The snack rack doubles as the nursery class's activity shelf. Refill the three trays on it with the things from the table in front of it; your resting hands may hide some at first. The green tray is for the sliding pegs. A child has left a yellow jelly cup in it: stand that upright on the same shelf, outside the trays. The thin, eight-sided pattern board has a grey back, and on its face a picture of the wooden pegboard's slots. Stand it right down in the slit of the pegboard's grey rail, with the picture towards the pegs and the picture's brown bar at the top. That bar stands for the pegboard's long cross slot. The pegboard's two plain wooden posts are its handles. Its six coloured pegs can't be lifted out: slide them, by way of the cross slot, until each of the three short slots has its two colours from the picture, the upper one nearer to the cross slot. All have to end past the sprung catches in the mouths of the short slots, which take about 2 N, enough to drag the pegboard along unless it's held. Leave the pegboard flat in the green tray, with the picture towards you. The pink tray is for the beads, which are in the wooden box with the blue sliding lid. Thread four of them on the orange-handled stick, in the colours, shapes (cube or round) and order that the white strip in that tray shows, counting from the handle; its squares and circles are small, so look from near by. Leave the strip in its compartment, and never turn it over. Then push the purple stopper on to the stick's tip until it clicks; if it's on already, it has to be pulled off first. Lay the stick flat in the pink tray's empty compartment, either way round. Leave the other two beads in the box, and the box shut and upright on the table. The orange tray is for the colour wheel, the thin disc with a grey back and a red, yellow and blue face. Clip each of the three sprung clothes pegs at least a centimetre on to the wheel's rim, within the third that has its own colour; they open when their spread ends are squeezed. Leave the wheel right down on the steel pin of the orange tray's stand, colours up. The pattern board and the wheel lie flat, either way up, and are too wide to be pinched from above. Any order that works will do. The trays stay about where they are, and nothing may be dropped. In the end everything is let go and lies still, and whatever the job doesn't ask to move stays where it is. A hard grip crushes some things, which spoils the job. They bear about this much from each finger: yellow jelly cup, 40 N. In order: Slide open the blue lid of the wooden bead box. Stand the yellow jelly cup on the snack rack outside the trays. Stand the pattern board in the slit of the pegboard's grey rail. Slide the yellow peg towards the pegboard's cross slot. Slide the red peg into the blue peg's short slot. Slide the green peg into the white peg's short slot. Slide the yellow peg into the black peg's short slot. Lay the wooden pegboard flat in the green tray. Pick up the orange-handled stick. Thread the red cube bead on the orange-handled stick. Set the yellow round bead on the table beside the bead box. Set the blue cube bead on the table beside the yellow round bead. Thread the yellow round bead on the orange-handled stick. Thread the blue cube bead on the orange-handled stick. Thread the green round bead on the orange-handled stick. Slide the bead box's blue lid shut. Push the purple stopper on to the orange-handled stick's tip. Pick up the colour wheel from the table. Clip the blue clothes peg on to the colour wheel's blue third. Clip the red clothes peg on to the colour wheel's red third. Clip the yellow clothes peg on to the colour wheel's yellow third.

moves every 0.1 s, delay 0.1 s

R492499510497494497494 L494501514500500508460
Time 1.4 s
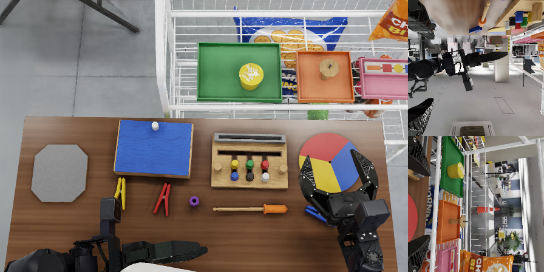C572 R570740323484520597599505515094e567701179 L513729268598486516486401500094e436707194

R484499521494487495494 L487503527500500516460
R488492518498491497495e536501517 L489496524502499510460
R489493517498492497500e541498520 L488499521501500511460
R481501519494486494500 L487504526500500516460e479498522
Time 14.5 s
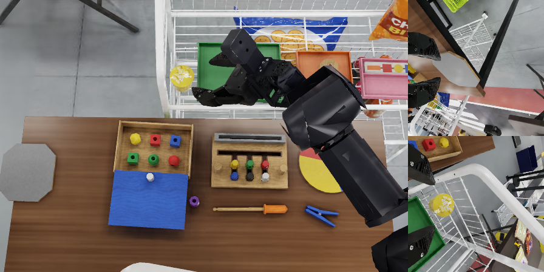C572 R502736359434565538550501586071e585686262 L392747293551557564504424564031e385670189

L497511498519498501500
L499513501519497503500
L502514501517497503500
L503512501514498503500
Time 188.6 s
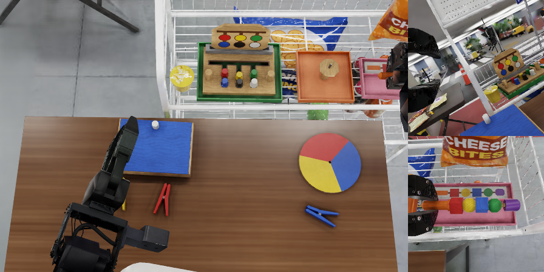C572 R609745364510596528497528404016e610665262 L471709323518525595453587486038e390678230

R501499502
hold
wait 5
R497509498
R494519496
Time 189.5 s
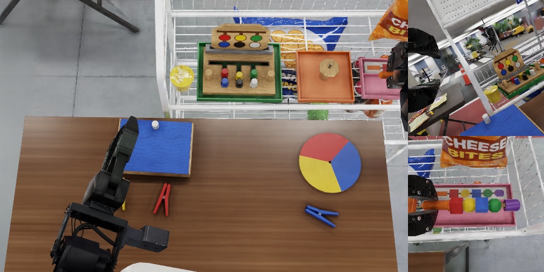C572 R609745365510595528497529404016e610665262 L471709323518525595453587486038e390678230

R494522494
R498517496
R500513498
R500514498
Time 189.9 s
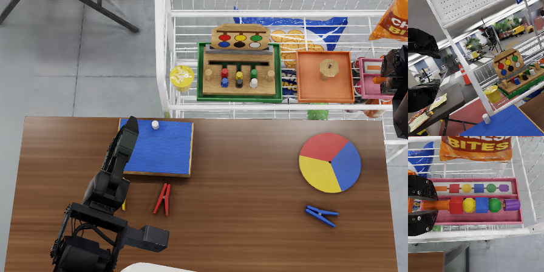C572 R608752364510595528497529404016e608668262 L471709323518525595453587486038e390678230

R499511498499501500514
R499506498499501500512
R499502499500500500509
R500500499
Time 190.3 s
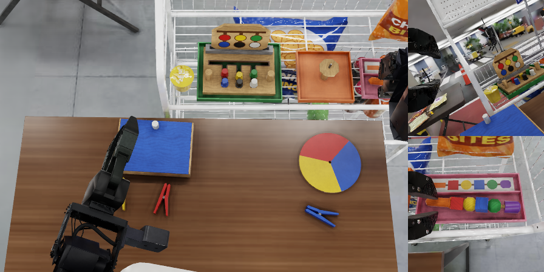C572 R608755364510595528496529404024e607668262 L471709323518525595453587486038e390678230

R499484495
R498468491499499500500
R490471484500493501500
R483482476500488501500
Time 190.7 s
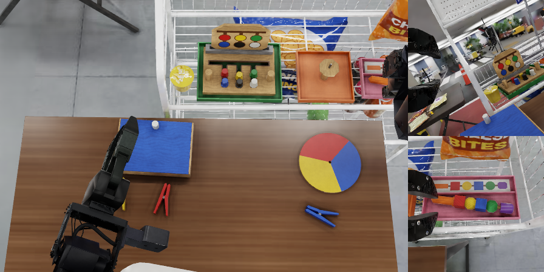C572 R607747361510596528498528404026e611666259 L471709323518525595453587486038e390678230

R487495476498490500500e515501482
R486500476498489500506e513502482
R483502471498487501506
R489502476498491500505
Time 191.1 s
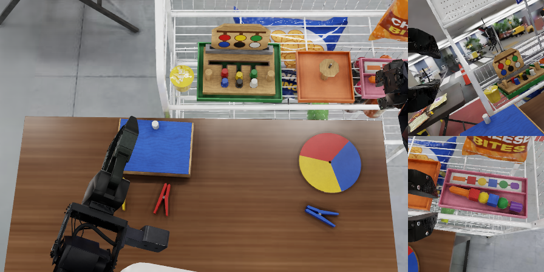C572 R601744352505596527514527405028e618665252 L471709323518525595453587486038e390678230

R495501490499476494500
R498500498499458489500
R505499500499455487500
R505499501499455487500
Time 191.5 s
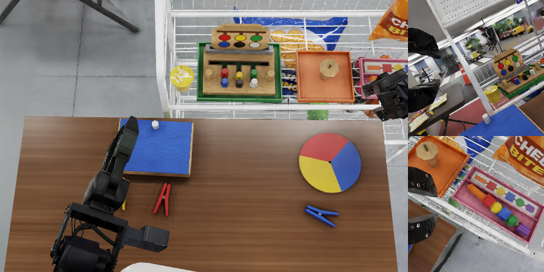C572 R598745347503596527557521421031e621661250 L471709323518525595453587486038e390678230

R504499501499455487500
R502498501499455487500e486493522
R501497502499455487500e484492523
R499497503498455488500
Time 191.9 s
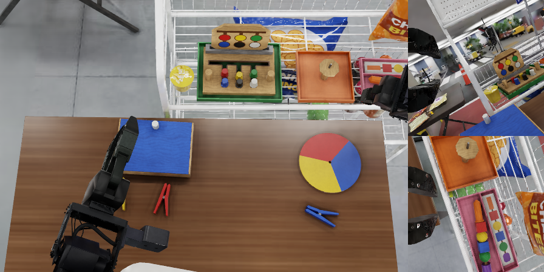C572 R599745346503596527597503477031e619657257 L471709323518525595453587486038e390678230

R492496489498469493500
R484497475498482498500
R486502472499487500500
R485503471499487500500
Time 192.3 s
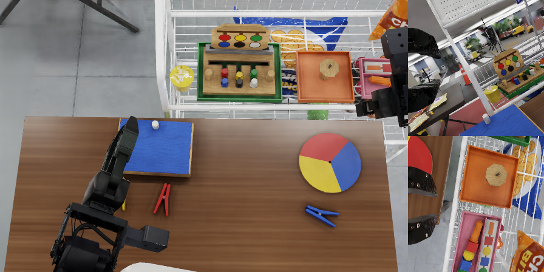C572 R595744341500597526598495518031e618653259 L471709323518525595453587486038e390678230

R484503468498486500500
R485502472498488500500
R486502472498487500500
R484502468498485500500
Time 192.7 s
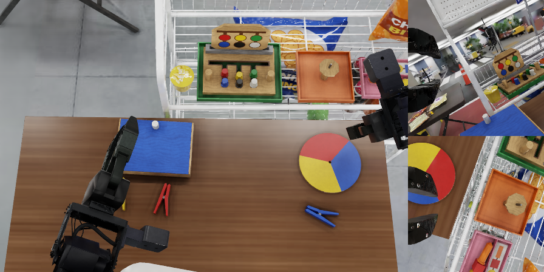C572 R589745330496597524593496536031e623652253 L471709323518525595453587486038e390678230

R486502472498488499500
R485503472498488500500
R483502469498486500500
R487502472498488500500
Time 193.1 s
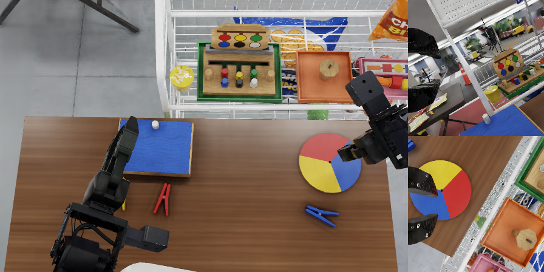C572 R583745319492598520585496553031e625650249 L471709323518525595453587486038e390678230

R486502472498487500500
R485502468498486500500
R485502471498488500500
R486502472499488500500
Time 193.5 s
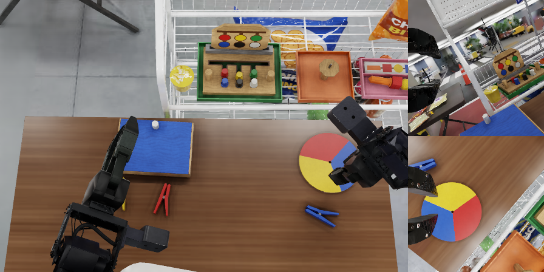C572 R577746308488598516574498568031e628649246 L471709323518525595453587486038e390678230

R485502471499487500500
R485502471498488500500
R492502483498493500500
R494501486499495500500
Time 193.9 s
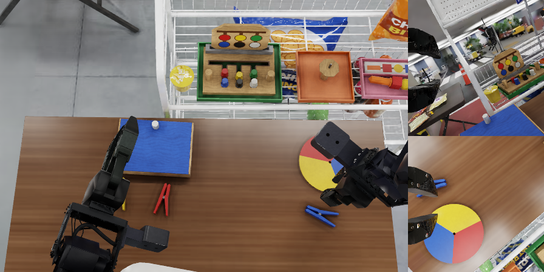C572 R571746299486598513562499578031e629648244 L471709323518525595453587486038e390678230

R494501486499494500500
R493501485499494500500
R495501487499495500500
R496500490500496500500
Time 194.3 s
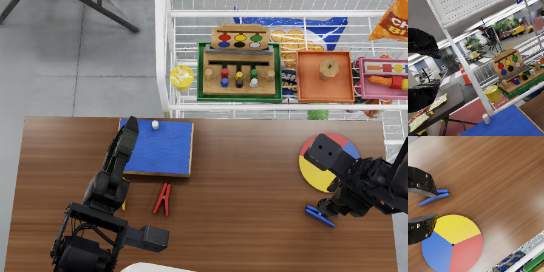C572 R569747294485598510556500583031e629648243 L471709323518525595453587486038e390678230

R496500491500497500500
R496501492499497500500
R496501492499497500500
R496501491499496500500
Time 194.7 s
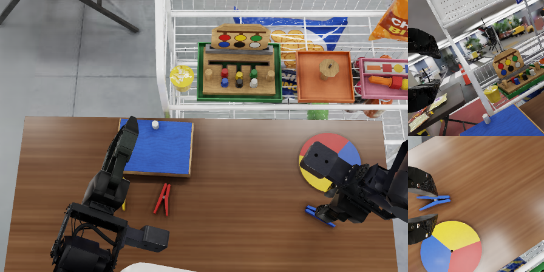C572 R567747291485598509552500585031e629648243 L471709323518525595453587486038e390678230

R496500493
R498500497
hold
hold
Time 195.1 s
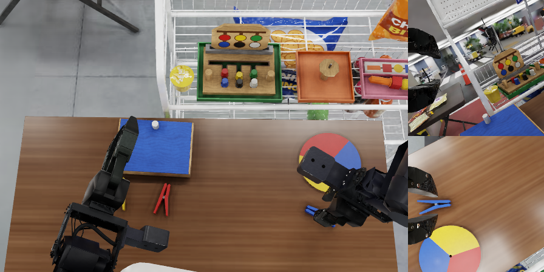C572 R566747289484598508550501587031e629649243 L471709323518525595453587486038e390678230

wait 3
R498510498
R497520497
R499531496
R500536497
R501524496
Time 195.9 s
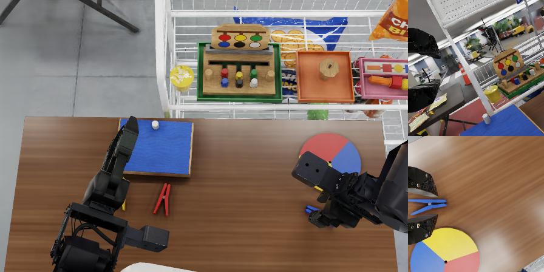C572 R565755290484598509549500587031e628651244 L471709323518525595453587486038e390678230

R501511496
R501505500
R500503499500500500477
R500502499500500500477
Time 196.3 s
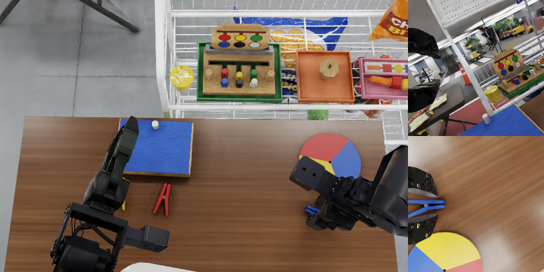C572 R565760289484598508549500587029e627654244 L471709323518525595453587486038e390678230

R500501499500500500483
R500501499500500500493
R500501499500500500493
R501501499500500500493
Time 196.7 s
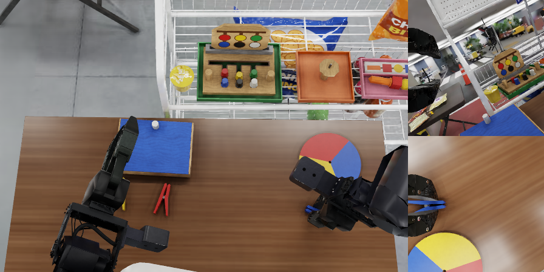C572 R565760289484598508549500587017e627654244 L471709323518525595453587486038e390678230

R494488500500502500490
R486474501500505500490
R487477506501503500490
R480490508502506500490
R470498505501511500490
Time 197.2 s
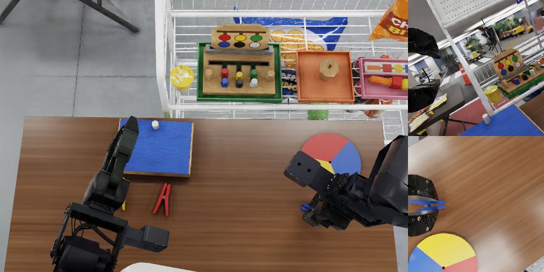C572 R561754289486599509554500584017e626654247 L471709323518525595453587486038e390678230

R468500504500511501490
R470501505500511500490
R467502504499512500490
R469502503499511501490
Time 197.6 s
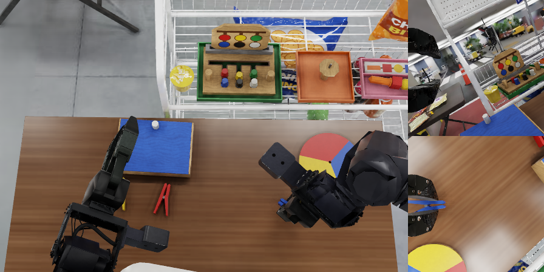C572 R547753291487598512568499574017e619661253 L471709323518525595453587486038e390678230

R471502503500511500490
R468502503500512500490
R469503501499511501490
R470503501499511500490
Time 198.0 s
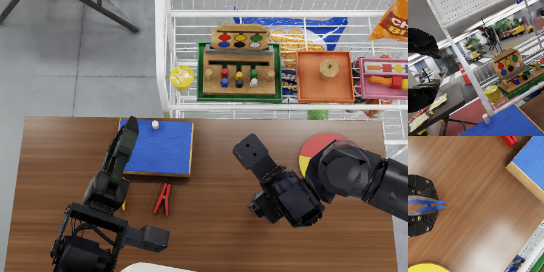C572 R534754293489598514579500561017e611668259 L471709323518525595453587486038e390678230

R467502502499512500490
R468502501499511500490
R470504502500511500490
R467506502500512500490
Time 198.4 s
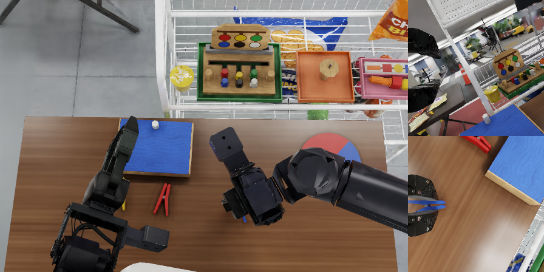C572 R521754295492598516589500546017e602674262 L471709323518525595453587486038e390678230

R475505500499508500490
R487511499499504500490 L509508493493502501508
R495519501 L518515487486505502508
R498514499499501500516e498497504 L522513486484507501507
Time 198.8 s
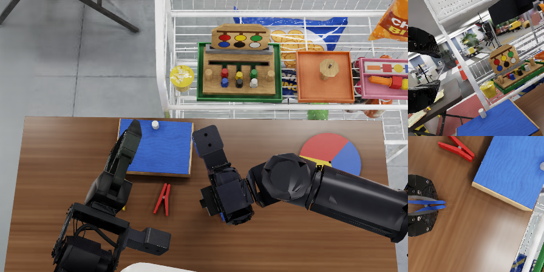C572 R512758296493598517593500537017e595678264 L473712321520532592451585481041e389677231

R500505499499501500516e501491506 L520512487483507502500
R503501501501500500513 L519511488484506502500
R502499501501500500506 L519509488485506501500
R503484502500499500500 L520509488485506501500
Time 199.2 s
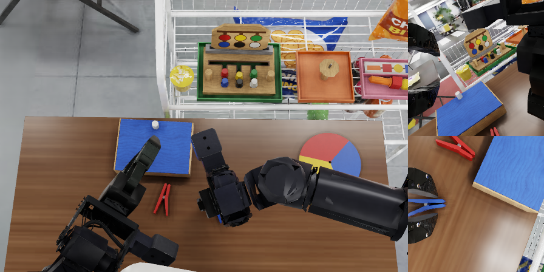C572 R512760295493598516593500537030e595677265 L481720315526556579445576464046e389674234

R505470503500497500500 L519507490486506501500
R504472508e507479511 L514504495491504501500
R514484513501492500500e510474512 L514505494490504501500
R526491518500485499500 L518511489485506501500
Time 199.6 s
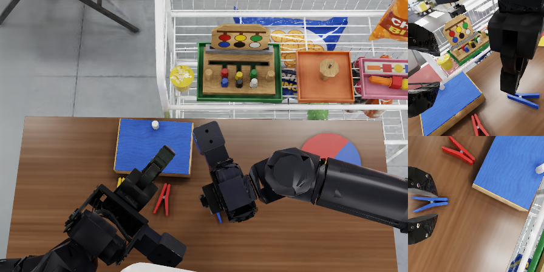C572 R514752296492598515591501542031e597672267 L487724310530571564440566455046e390673240

R522495517501492499500 L512503495491504500500
R521498517501492499518 L512503496492504501500
R525500516499485499518 L517511489486506502500
R533498525501484498514 L521510489484506501500
